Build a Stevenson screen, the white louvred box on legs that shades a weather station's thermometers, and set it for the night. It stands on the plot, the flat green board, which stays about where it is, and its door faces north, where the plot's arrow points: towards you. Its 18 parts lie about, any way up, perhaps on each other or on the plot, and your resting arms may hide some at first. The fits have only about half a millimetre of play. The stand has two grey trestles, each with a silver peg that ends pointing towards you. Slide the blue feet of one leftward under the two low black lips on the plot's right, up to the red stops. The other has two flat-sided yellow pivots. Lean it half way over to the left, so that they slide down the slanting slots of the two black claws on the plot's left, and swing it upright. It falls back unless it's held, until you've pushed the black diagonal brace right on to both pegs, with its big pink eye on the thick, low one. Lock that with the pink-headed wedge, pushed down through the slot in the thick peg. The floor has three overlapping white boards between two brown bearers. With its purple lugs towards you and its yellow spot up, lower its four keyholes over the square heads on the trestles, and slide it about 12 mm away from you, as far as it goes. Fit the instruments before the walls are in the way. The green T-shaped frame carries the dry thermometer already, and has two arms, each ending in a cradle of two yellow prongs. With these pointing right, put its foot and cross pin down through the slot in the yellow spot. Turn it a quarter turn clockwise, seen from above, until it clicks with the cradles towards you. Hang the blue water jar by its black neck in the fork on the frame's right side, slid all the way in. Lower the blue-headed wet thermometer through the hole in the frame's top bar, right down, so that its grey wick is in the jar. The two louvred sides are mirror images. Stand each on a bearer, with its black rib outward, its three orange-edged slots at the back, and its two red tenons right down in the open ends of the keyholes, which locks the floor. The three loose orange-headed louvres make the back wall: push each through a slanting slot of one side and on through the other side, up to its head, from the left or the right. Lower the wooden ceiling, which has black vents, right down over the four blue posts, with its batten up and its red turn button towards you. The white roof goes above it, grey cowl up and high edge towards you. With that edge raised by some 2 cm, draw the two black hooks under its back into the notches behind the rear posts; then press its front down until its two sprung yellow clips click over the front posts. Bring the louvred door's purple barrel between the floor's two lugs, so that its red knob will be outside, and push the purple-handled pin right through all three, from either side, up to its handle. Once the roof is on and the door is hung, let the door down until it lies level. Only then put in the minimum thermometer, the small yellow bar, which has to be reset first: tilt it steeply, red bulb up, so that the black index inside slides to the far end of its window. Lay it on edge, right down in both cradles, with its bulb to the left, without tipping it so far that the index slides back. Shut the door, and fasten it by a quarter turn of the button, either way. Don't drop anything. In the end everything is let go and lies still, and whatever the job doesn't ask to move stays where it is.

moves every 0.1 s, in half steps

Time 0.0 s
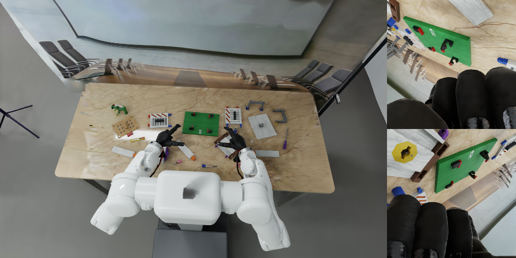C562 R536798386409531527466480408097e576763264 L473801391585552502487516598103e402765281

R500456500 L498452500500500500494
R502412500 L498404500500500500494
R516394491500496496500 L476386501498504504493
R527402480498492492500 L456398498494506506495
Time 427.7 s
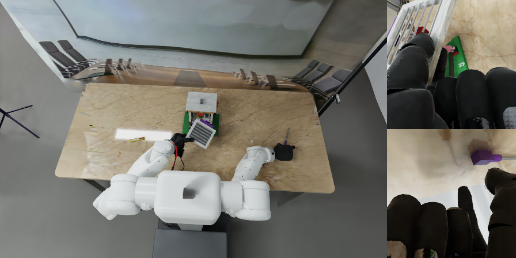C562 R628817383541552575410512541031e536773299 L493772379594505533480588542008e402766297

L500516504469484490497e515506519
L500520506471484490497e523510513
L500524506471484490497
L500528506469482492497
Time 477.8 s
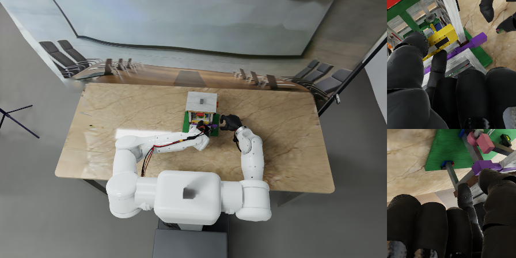C562 R533797412415550513484498401021e562772292 L505783409510504599518598494015e422742351

L503504514
L503502516
L501502514e505486510
L501502510e505482512
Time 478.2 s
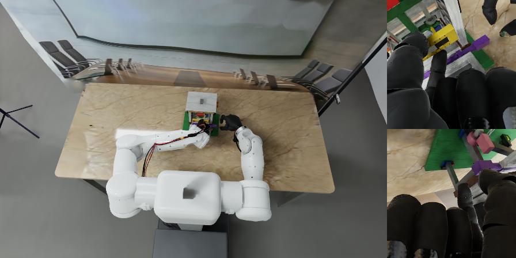C562 R533797412415550513484498401021e562772292 L505784412510505599519598494015e422741352

L498498508
hold
hold
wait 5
L500502506498498502490
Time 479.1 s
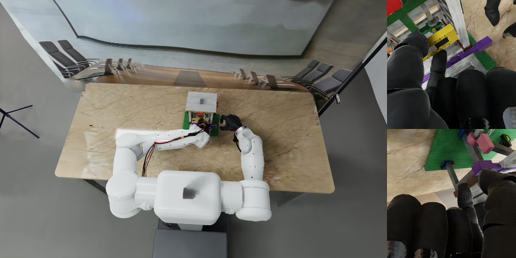C562 R533797412415550513484498401021e562772292 L505784413509505599518598494015e423740352

L501502512
L501500514498500502490
L499498514496500500490
L501496512e503482512
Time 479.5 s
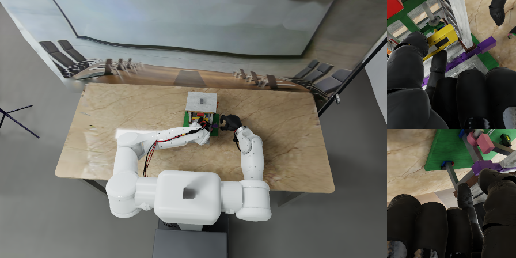C562 R533797412415550513484498401021e562772292 L505784415509507599517598491015e424739353

L501498512e505480512
L501496516
L501500516
L503500512
